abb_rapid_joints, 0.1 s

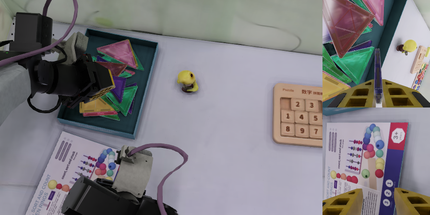R joints 70 92 54 -26 15 75, 161 99 73, 39 33 -86, -6 -92 -38, 33. L joints 3 102 62 -30 43 -29, 370 139 78, 28 -66 -70, 30 -63 72, 4. Camera 56 -2 817, 35 4 -94, 11 -99 0
T_ROB_R: MoveAbsJ [70.4,91.5,54.2,-25.6,14.8,74.8], vmax, fine, tool0;
T_ROB_R: g_MoveTo 33.3;
T_ROB_L: MoveAbsJ [3.5,102.3,61.5,-30.3,42.5,-28.8], vmax, fine, tool0;
T_ROB_L: g_MoveTo 4.2;

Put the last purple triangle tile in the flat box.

T_ROB_R: MoveAbsJ [75.4,93.9,55.1,-28.0,25.1,85.0], vmax, fine, tool0;
T_ROB_R: g_MoveTo 34.3;
T_ROB_L: MoveAbsJ [2.0,102.7,59.4,-27.5,41.1,-29.8], vmax, fine, tool0;
T_ROB_L: g_MoveTo 0.0;
